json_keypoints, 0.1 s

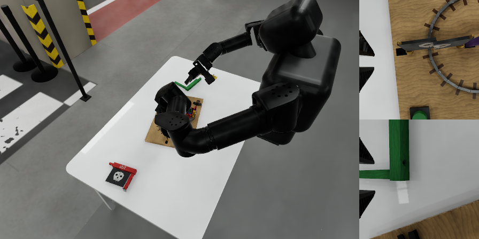R 572 -283 73, 45 -6 -89, 18 98 2, 33. L 436 194 129, 0 -2 -100, -99 -16 0, 13. Camera 49 745 1082, 31 -55 -78, -87 -50 0
{"right": {"points": [518.7, -274.9, 180.5, 567.8, -308.6, 73.1, 577.0, -256.8, 73.9]}, "left": {"points": [436.5, 196.4, 249.1, 420.1, 191.6, 129.1, 452.8, 197.1, 129.0]}}

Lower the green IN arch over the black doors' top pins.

{"right": {"points": [522.1, -276.1, 173.4, 571.1, -310.0, 66.1, 580.3, -259.0, 66.6]}, "left": {"points": [436.4, 196.3, 249.1, 420.5, 191.6, 129.1, 452.4, 197.0, 129.1]}}
